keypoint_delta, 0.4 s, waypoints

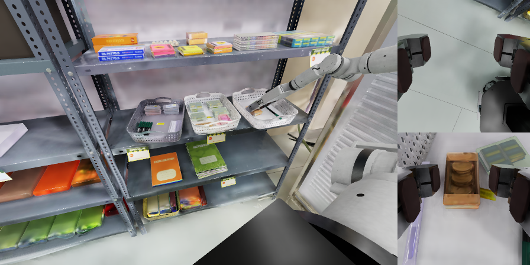R 326 517 898, -31 74 59, 90 3 44, 83. L -612 613 85, -14 96 25, 83 -3 55, 102. Base. Head -33 38. Camera 545, -1 61 79, 100 1 0

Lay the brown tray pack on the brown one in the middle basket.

R498504500522501509476501487 L500500500500500501500500501 B500500500 E501500
